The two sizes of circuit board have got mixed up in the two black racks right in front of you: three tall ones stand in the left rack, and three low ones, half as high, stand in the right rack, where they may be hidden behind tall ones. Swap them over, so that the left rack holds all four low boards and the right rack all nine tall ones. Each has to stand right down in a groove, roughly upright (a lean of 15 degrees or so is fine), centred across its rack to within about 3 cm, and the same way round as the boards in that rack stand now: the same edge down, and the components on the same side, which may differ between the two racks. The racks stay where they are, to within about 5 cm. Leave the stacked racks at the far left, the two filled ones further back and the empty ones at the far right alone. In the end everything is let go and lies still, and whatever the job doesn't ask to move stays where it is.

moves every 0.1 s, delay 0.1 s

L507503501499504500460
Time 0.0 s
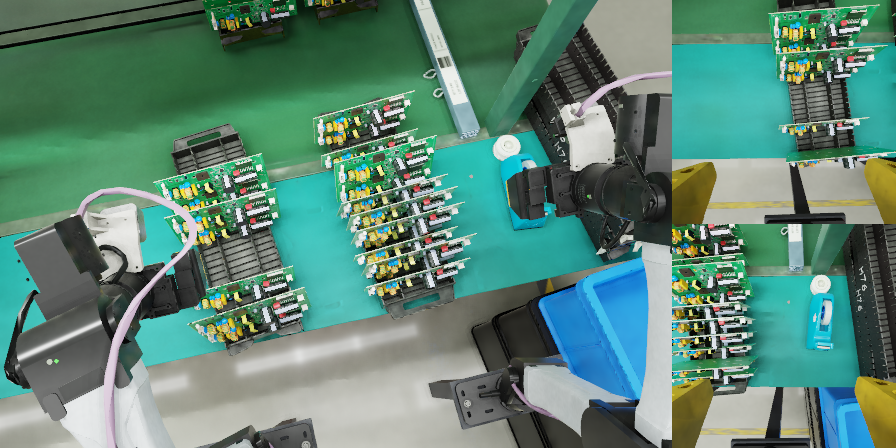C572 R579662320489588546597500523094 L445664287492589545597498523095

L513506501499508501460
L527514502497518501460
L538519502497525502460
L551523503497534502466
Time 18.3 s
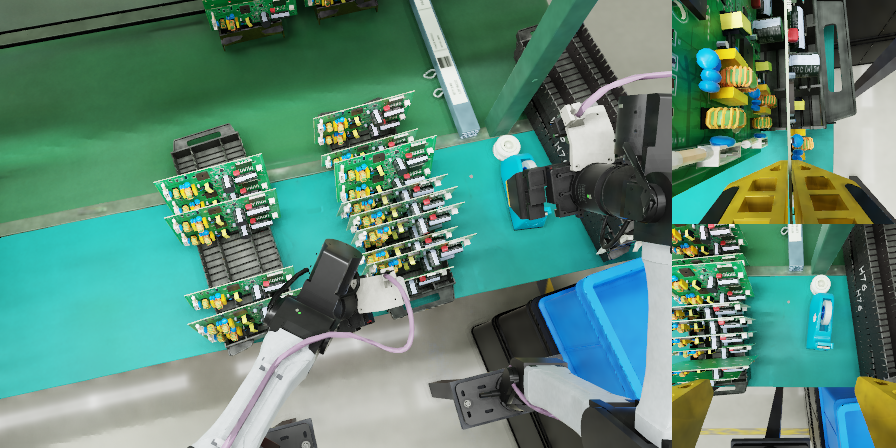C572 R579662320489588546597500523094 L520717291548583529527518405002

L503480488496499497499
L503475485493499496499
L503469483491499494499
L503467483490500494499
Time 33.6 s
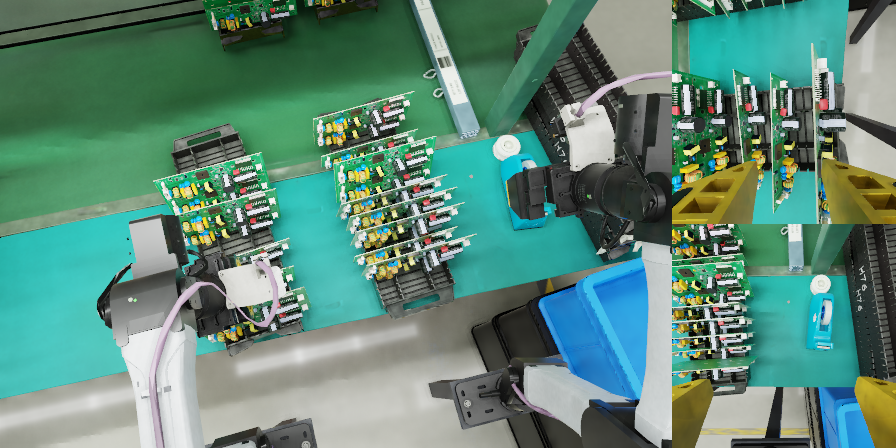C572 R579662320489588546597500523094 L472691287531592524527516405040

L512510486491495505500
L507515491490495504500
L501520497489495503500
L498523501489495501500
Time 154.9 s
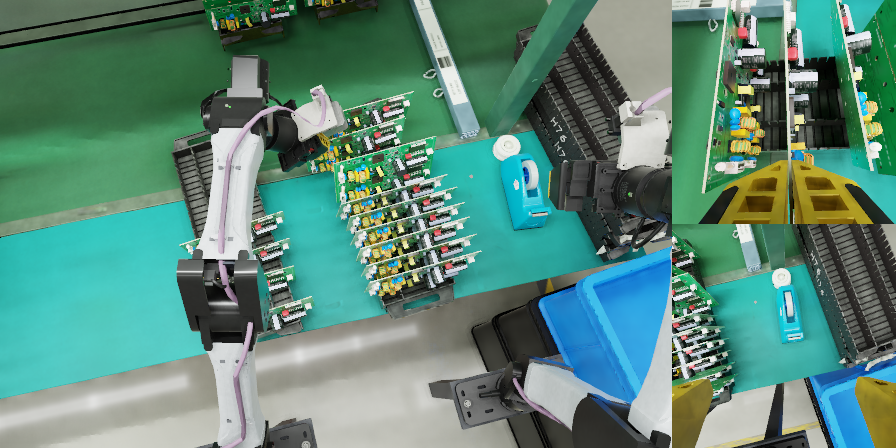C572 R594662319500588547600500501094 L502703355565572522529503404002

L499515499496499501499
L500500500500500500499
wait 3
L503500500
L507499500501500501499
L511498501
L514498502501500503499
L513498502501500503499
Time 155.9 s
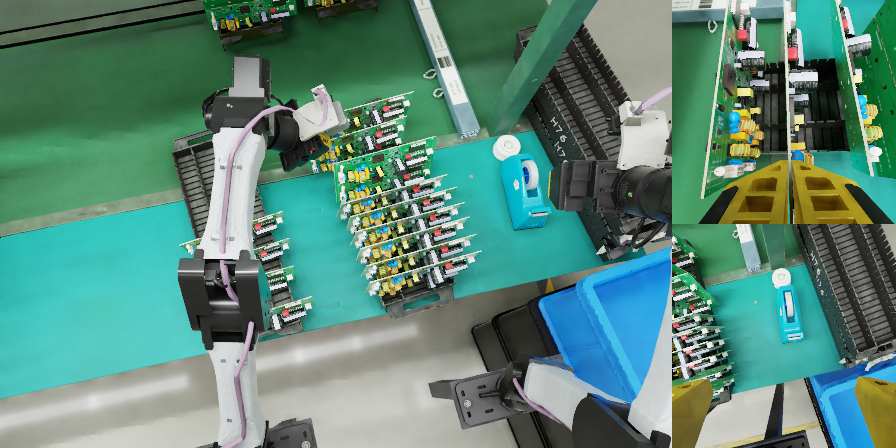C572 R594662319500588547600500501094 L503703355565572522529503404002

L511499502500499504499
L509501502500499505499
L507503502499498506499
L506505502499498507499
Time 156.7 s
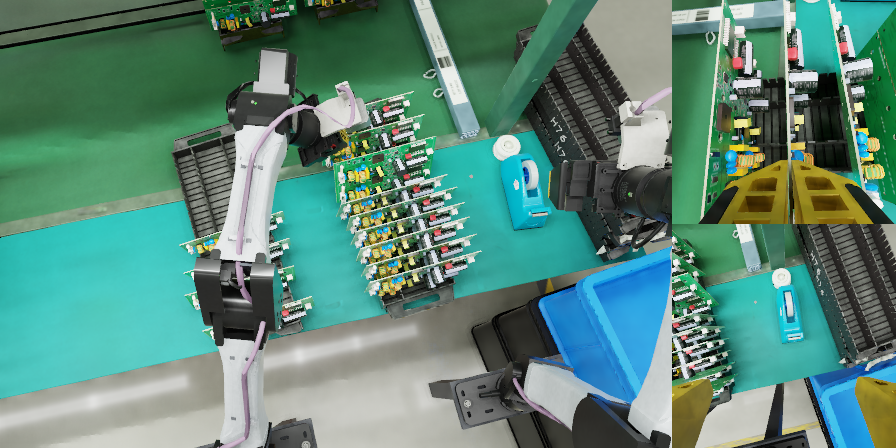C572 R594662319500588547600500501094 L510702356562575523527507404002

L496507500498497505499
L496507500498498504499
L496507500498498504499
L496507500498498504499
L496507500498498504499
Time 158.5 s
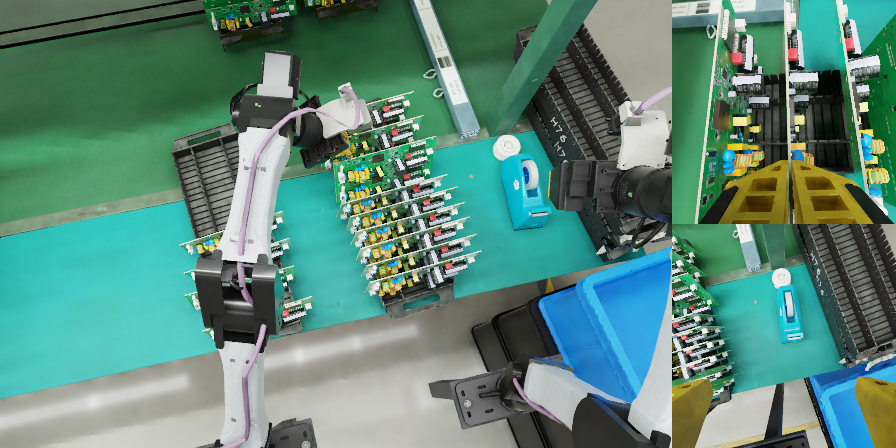C572 R594662319500588547600500501094 L510703356560576525530507405002

L501500502499497498499
L502500502499498499499
L502500502499499500499
L502499502498500500499
L501500502498500501499
L501501501498501501499
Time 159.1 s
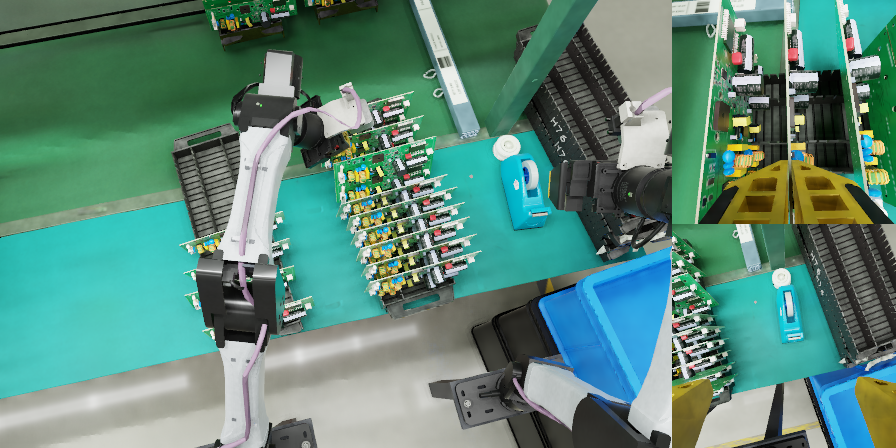C572 R594662319500588547600500501094 L511703356560577524530507405002

L502502500499501502499
hold
hold
L499502500
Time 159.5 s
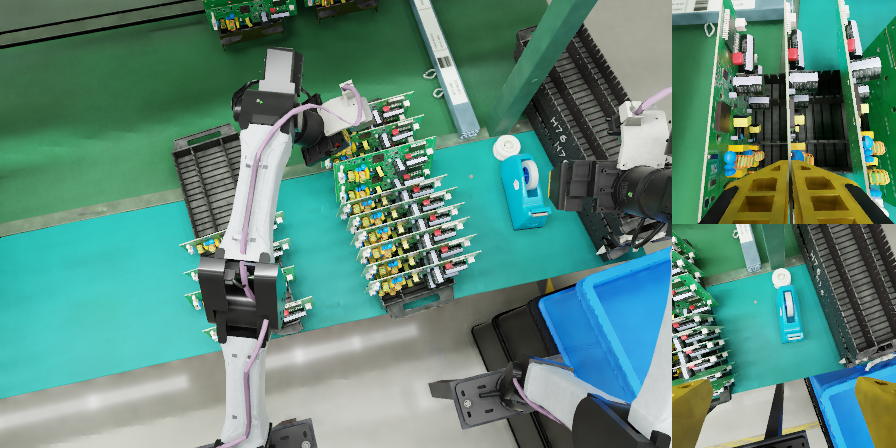C572 R594662319500588547600500501094 L511703357559577523530506405002

L499502500
L500500500500500500499
hold
hold
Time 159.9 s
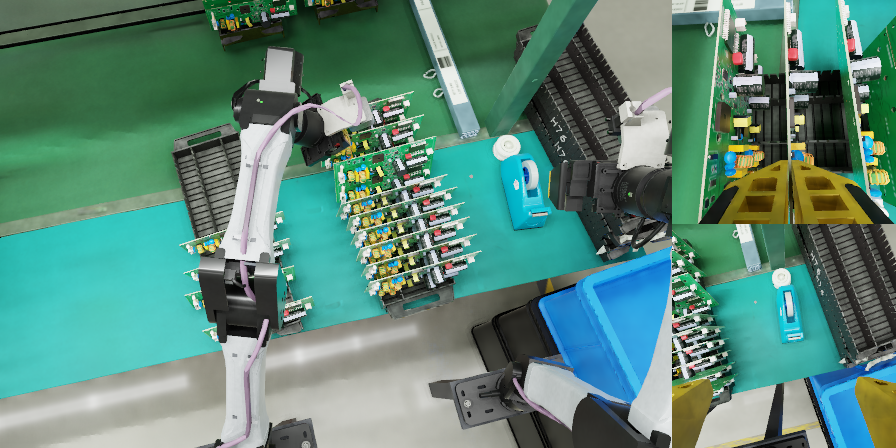C572 R594662319500588547600500501094 L511703357559577523530506405002

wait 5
L500500500500500500517
L500500500500500500517
L502499500500501499512
L504495499500501497500
L505494498500501496500
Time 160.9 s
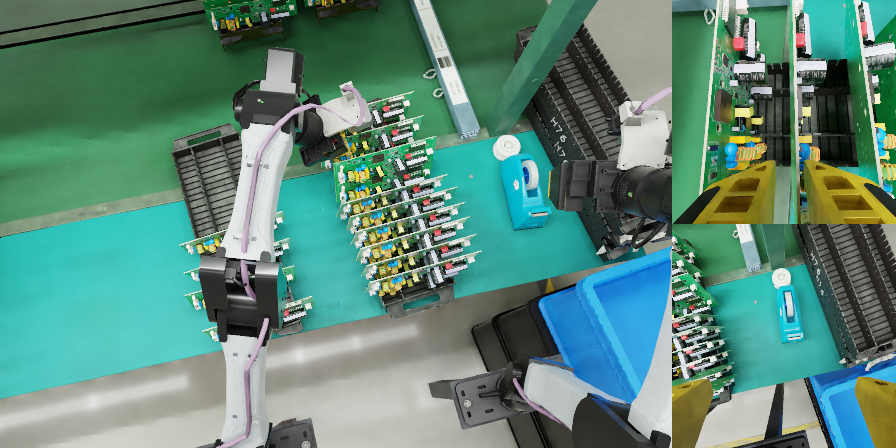C572 R594662319500588547600500501094 L509705357555580524531507405017

L505492499501501496500
L505486499502502496500
L505480498504502496500
L503467497507501497500
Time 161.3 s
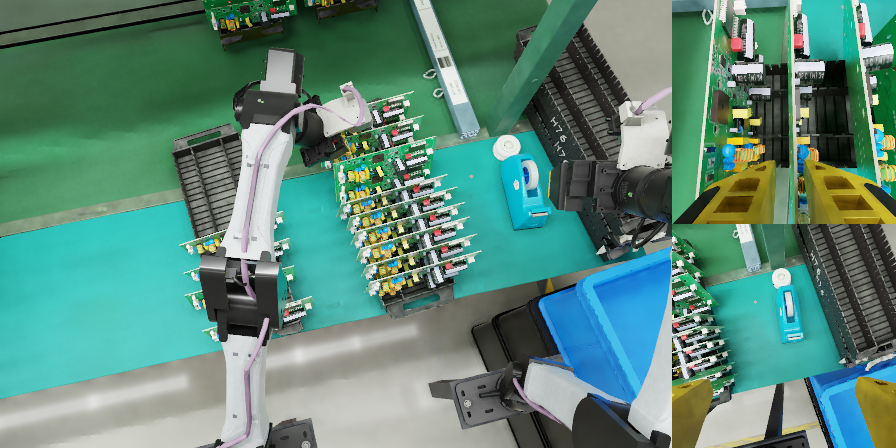C572 R594662319500588547600500501094 L509705357556579523531506405017

L502454496510501497500
L500443489510501497500
L498436482510501497500
L498448480507501497500
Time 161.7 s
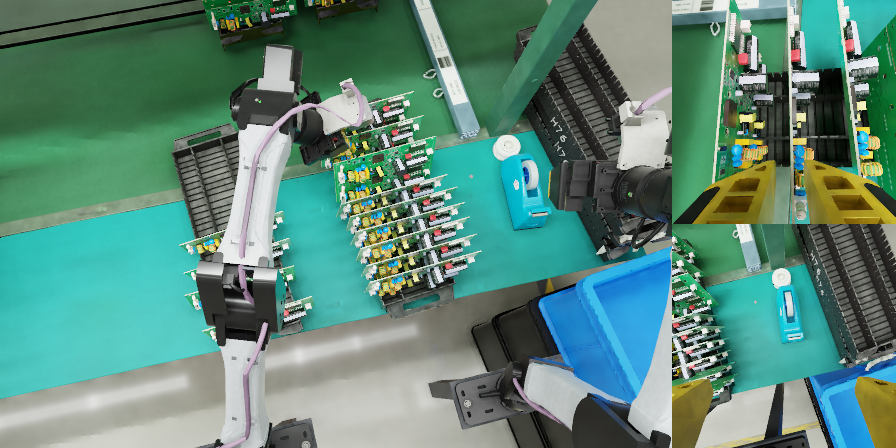C572 R594662319500588547600500501094 L510698356557578526530510405017

L499463481504501498500
L499478484
L498486486500501499500
L498486487
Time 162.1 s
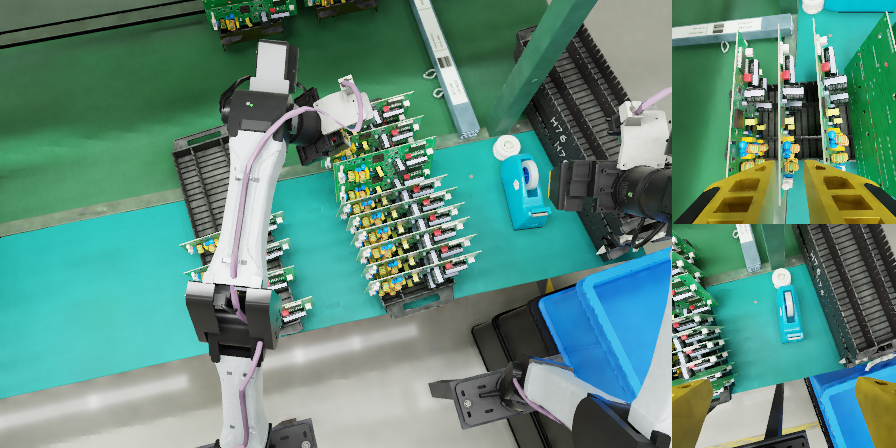C572 R594662319500588547600500501094 L509690352558577528530512405017

L498481491
L499479493503501498500
L499479495503500498500
L499479495504500498500
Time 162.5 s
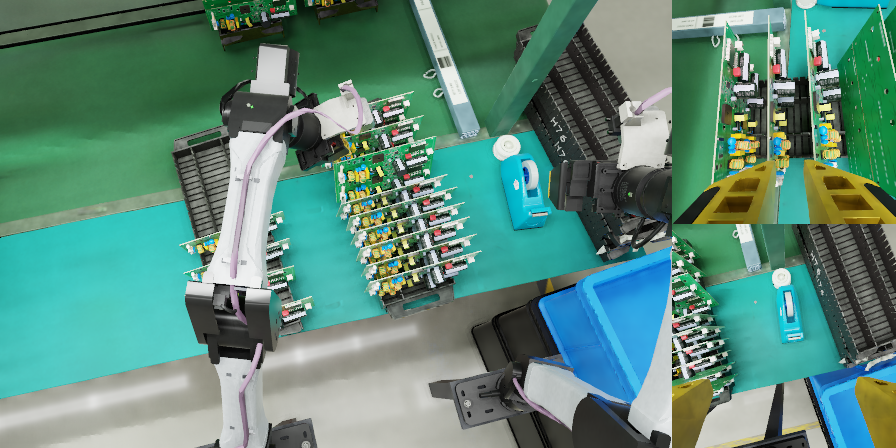C572 R594662319500588547600500501094 L509691350558577526530510405017

L499479497504500498500
L499480497504500498500
L499486498503500499500
L499494500
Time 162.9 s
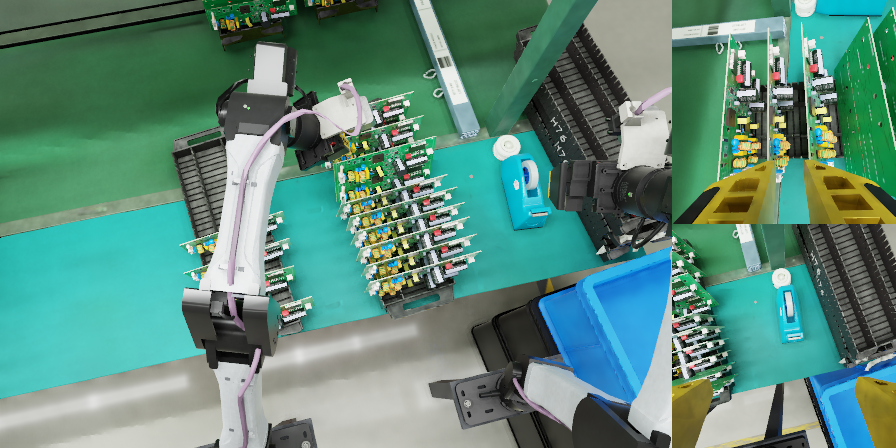C572 R594662319500588547600500501094 L509687349559576527529511405017

hold
L499501501
hold
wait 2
L500502501
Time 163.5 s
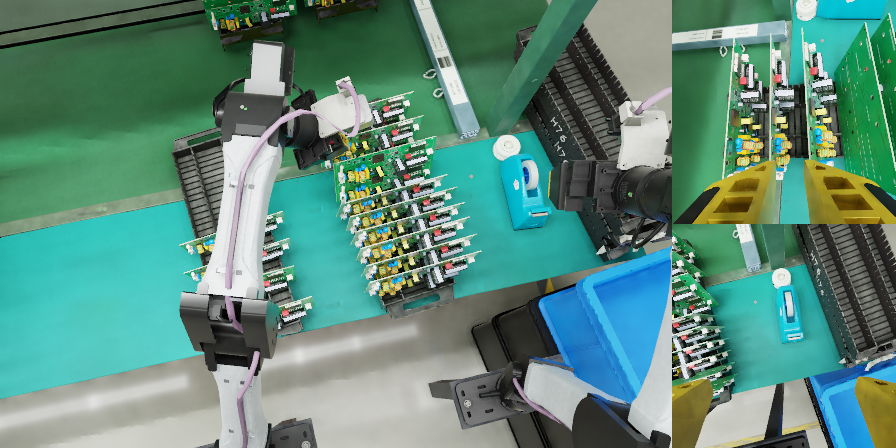C572 R594662319500588547600500501094 L509686349559576528530512405017

L500502501
L500502501
L500502501
L500503501
L500504500
L500504500
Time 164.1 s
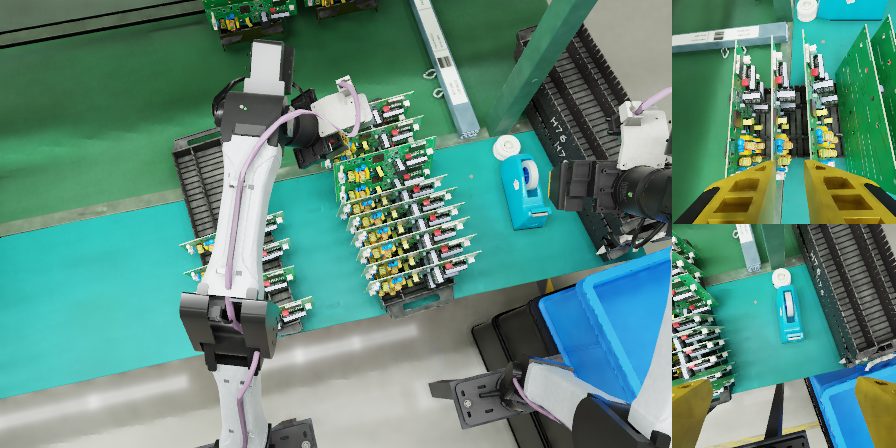C572 R594662319500588547600500501094 L509685349559575529530513405017

L500504500
L500504500
L500504500
L500504500
L500504500
L500504500
L500503501
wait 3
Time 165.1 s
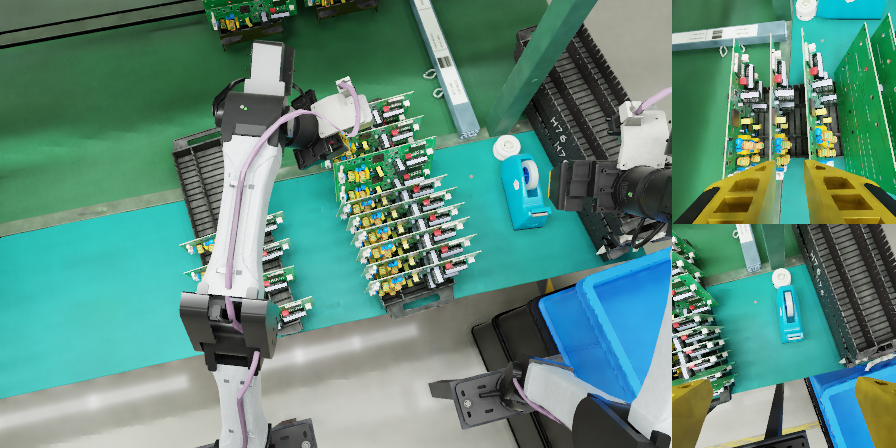C572 R594662319500588547600500501094 L509686349559576528529512405017

hold
hold
hold
hold
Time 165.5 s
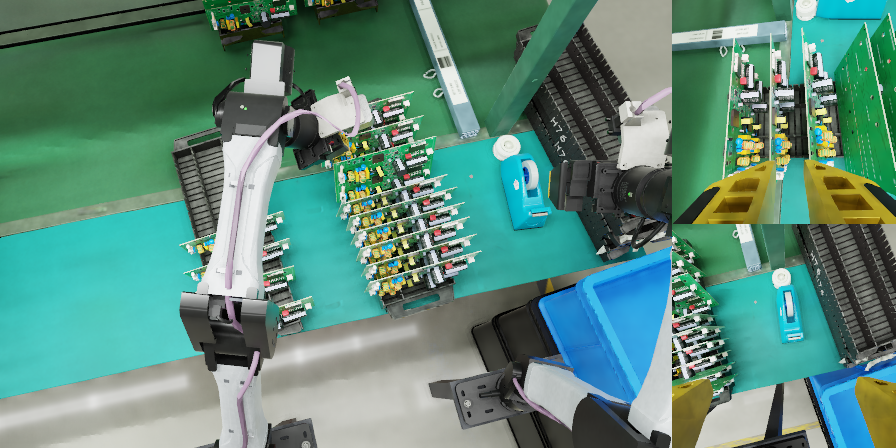C572 R594662319500588547600500501094 L509686349559576528529512405017

hold
hold
hold
hold
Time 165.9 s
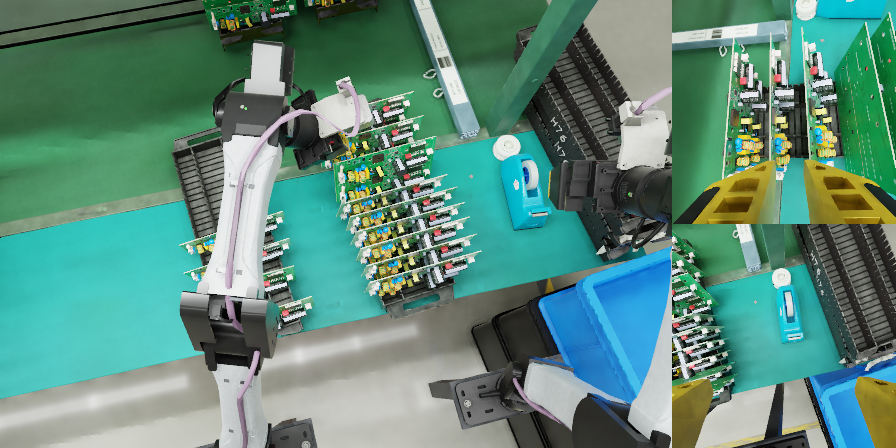C572 R594662319500588547600500501094 L509686349559576528529512405017

done
